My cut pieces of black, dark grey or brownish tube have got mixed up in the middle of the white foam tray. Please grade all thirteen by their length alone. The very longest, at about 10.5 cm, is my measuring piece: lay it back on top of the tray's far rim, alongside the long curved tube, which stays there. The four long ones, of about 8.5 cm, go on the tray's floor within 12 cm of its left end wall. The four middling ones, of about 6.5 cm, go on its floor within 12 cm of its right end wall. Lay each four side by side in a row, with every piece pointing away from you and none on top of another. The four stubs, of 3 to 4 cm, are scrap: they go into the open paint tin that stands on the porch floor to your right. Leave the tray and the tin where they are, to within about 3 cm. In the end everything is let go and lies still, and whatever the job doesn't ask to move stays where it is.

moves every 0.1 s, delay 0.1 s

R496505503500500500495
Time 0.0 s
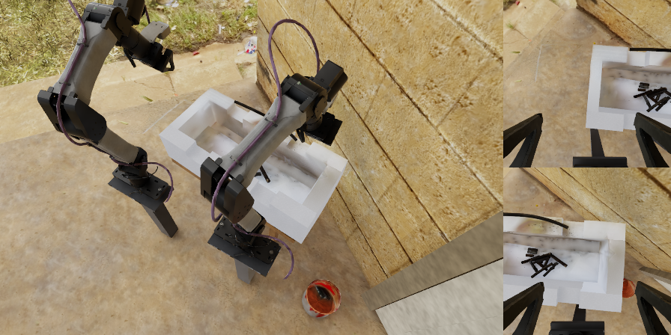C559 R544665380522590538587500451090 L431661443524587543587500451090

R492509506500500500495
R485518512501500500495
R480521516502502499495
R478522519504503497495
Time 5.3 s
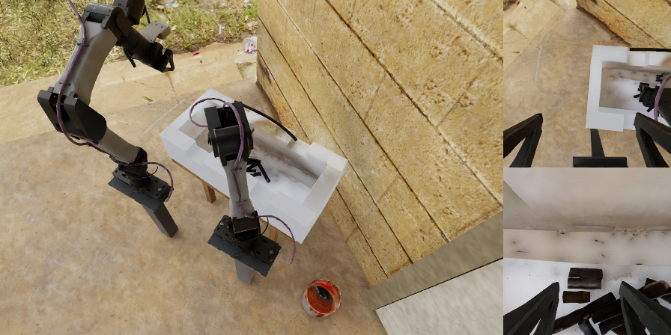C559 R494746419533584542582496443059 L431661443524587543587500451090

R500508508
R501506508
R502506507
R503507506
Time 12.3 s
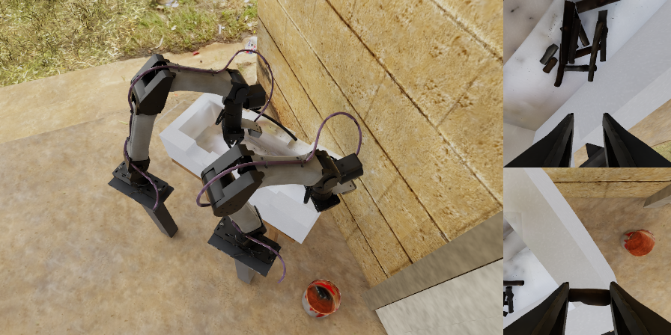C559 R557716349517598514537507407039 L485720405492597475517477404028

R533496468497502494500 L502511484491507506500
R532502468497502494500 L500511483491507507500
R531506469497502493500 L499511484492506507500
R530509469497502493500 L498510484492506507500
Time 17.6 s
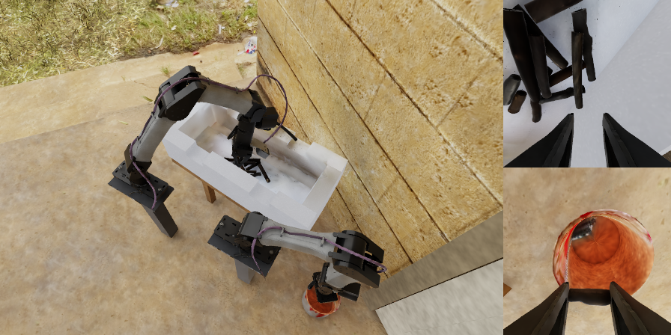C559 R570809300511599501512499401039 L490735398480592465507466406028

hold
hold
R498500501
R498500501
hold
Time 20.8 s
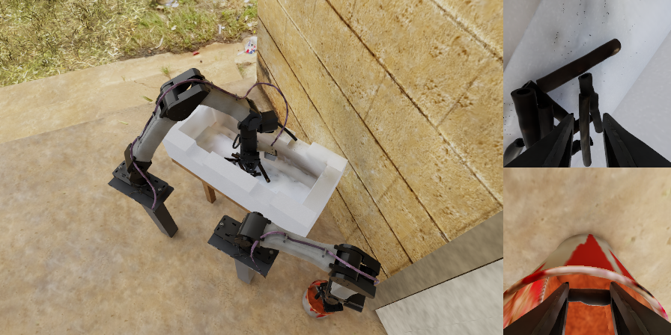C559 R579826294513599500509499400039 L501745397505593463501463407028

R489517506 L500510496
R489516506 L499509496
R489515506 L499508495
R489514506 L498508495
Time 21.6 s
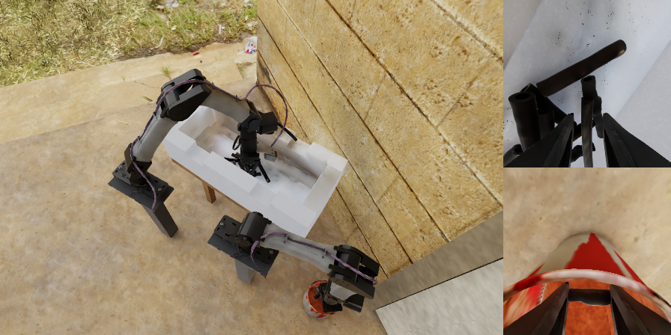C559 R578829294512599501509499400041 L501747397506593463502463407027

R494506504501500501506 L499505496498500501495
R499502501 L499503497499500500495
L500501498500500500495
L500500499500500500495
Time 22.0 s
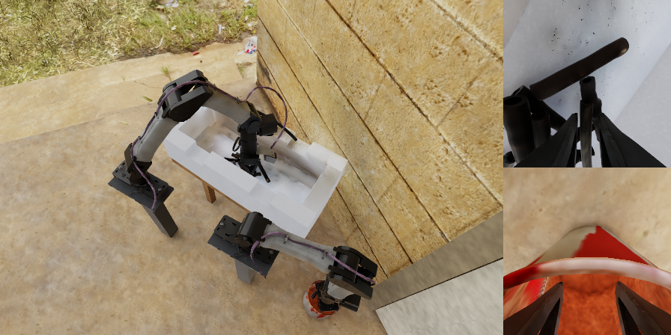C559 R576831295511599501509500400051 L501749396505592461503461408019

L501499500500500499495
L501499501500500499495
L501499501500500500495
L500499501500500500495
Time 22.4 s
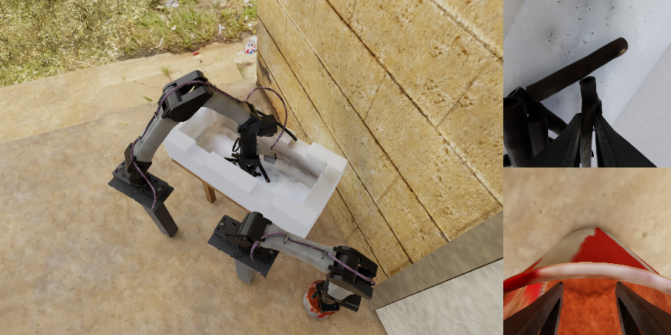C559 R576831295511599501510500400051 L501749396506592461502461408012

L500499501500500500495
L500499501500500500495
L499499501500500500495
L499499500500500500508
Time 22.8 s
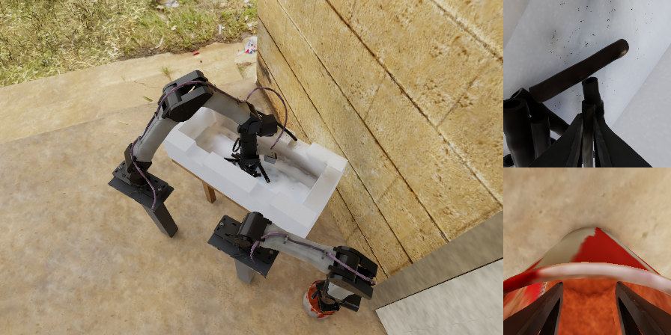C559 R576831295511599501510500400051 L501749396506592461502461408009

hold
hold
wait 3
R500493500500500500495 L499492503
R500486500500500500495 L499486505
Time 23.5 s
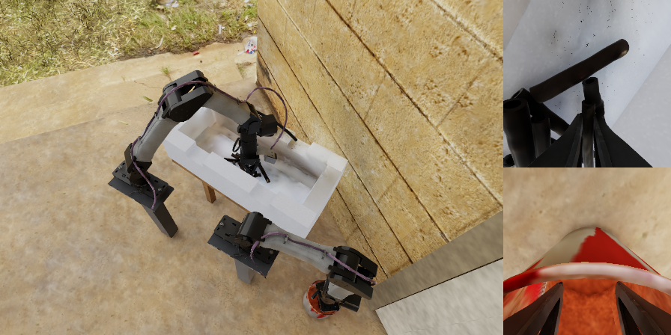C559 R576831296511599502510500400050 L501749396506592461502461408010

R501466500500500499495 L499468505502503500500
R511446496499500497495 L500451506505506499500
R523426491498500495495 L503439508509511497500
R528419489497500494495 L505436511513515495500
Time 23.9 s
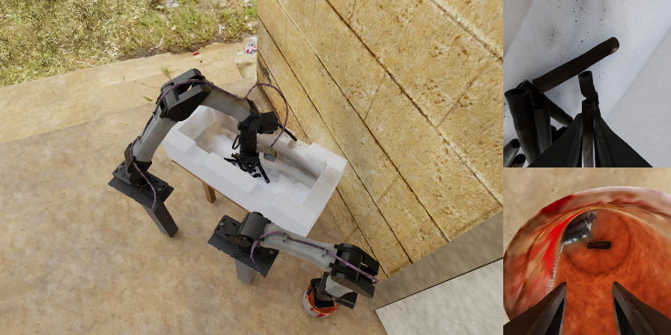C559 R570823298506600504509503400043 L501743396504592462501462408010

R523418491498500495495 L506442514516517495500
R512421495499500497495 L504450514516518496500
R504433500500500499511 L504460515515517497500
R501442504500500501513 L505465517514515498500
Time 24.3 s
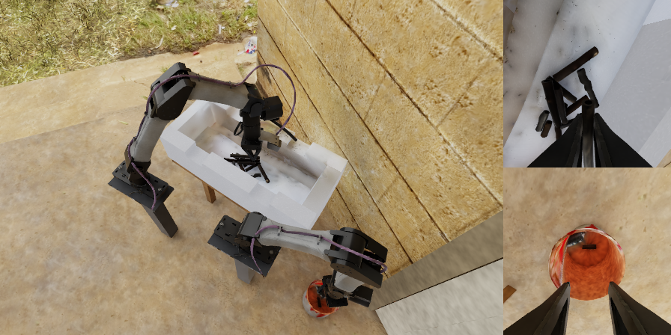C559 R576798296512599501510500400039 L504727399505596472486473405010

R500449505500500501508 L506469518513513497500
R500462505 L505475514510510498500
R500461508 L505479514509510498500
R500459510 L507479516510510498500
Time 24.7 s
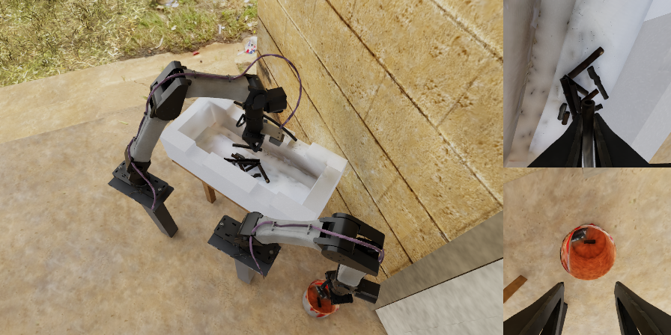C559 R576784296512599501510500400049 L506720403504598480476481405010

R499452512 L510479519510510497500
R503459508 L509485516509508498500
R502459510500497499500 L508491517508508499500
R497460514500494500500 L508495518508509500500
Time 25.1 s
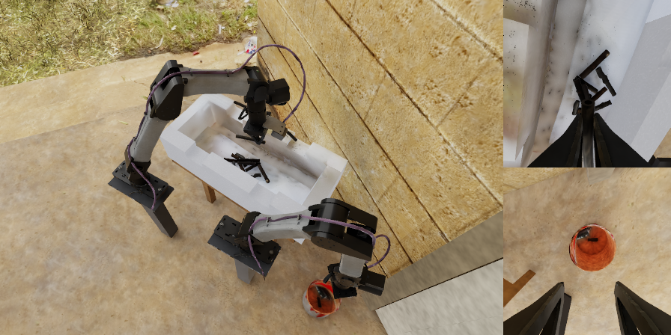C559 R576773299513599502511500401049 L509713407507599486468489406010

R494455519500491501500 L510495521509509500500
R498462515500491500500 L508496517508508499500
R499462517500489500500 L508496518508507499500
R495463520501488500500 L508496520508507499500
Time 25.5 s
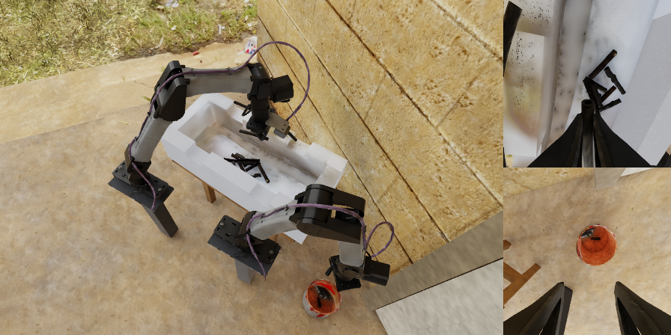C559 R576762303513599502517500401049 L511712410507599490461494408010

R493457524501486500500 L512495523509507499500
R495464520500488499500 L509497521507506499500
R495464521500488500500 L508498520507506499500
R492466524500487501500 L507499519507506500500
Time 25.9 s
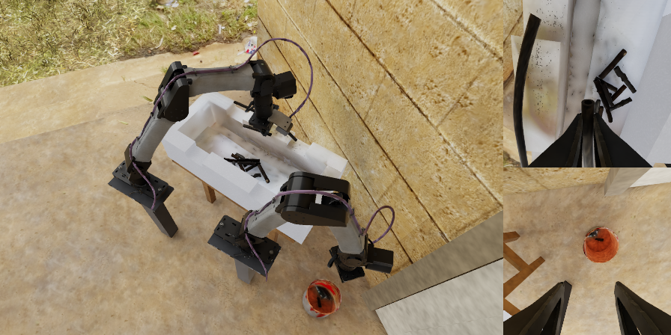C559 R576751309514599504527500404049 L514710413508600495456499410010

R490461528501485501500 L509498521508506499500
R494465522501488499500 L509498518507505499500
R495464521501488499500 L507499518507505499500
R495463523500487499500 L508499518507505499500
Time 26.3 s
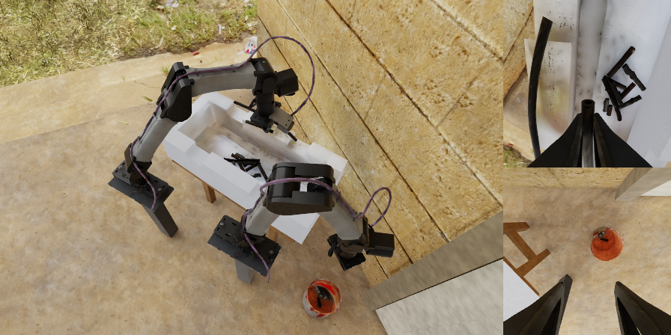C559 R574742316512599507539501408049 L516710417509600498452503412010

R496457527500485499500 L509499520507506499500
R500461521500488497500 L508499518507505499500
R499461521500489497500 L508500518506504499500
R495462523500488498500 L507500517506504499500
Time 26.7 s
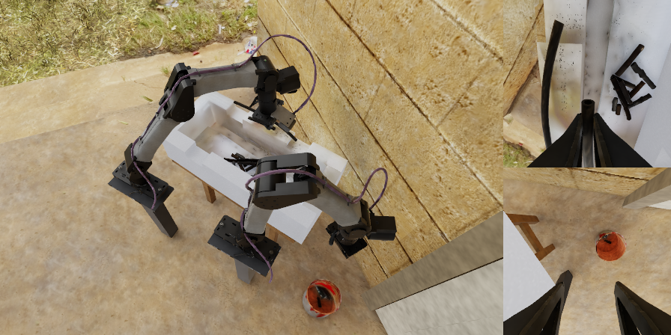C559 R572733323512599508550501413049 L518709420510599501449506414010

R493458529501486498500 L510500518507505499500
R496463522501488497500 L507501516506504499500
R493465523501489498500 L507502516506503499500
R489466526500488499500 L507503516505503499500
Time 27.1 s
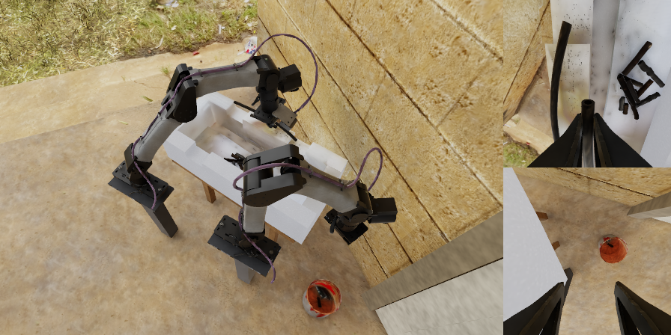C559 R571724331511599510560502420049 L519709422511599503446509416010

R486463533500486498500 L509504518506503499500
R483463535501485497500 L509506517505502499500
R479467534501486497500 L507506514505502499500
R477472533501487497500 L506506512505502499500
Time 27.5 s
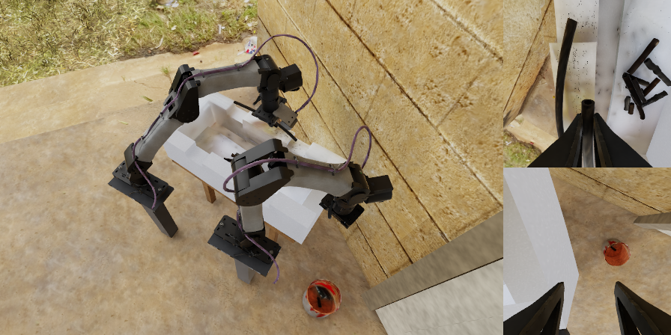C559 R567716341510599512571502430049 L520711424511599504444509418010

R475477534501488497500 L506505512505501498500
R476481532501491497500 L506506511504501498500
R477485527501494498500 L505507510504501499500
R481489519501497499500 L505505510504501499500
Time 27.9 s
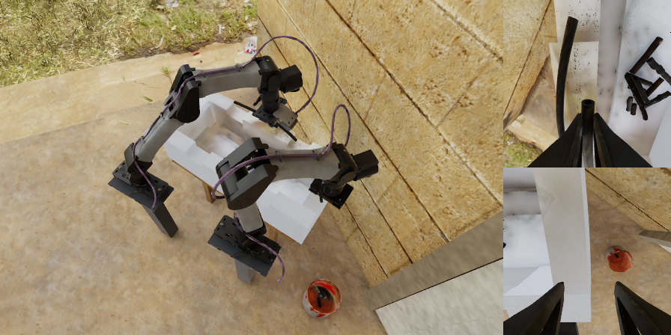C559 R559711353510598515581501442049 L520712424511599505443510418010

R483492514 L505505510504500499500
R486494511 L504505509504500499500
R487494510500501499500 L504505509504500499500
R490494508 L504506509504500499500
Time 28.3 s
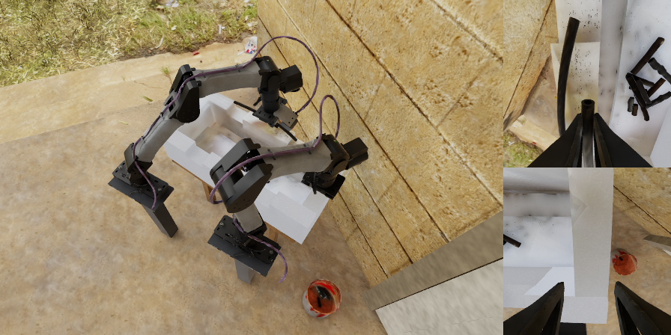C559 R555710359508598516583502445049 L521712425511599505443511418010

R491493506499502498500 L504504509504500499500
R492493505499502497500 L504503508503500499500
R494494502499502497500 L502503506
R495495502499502497500 L501503504
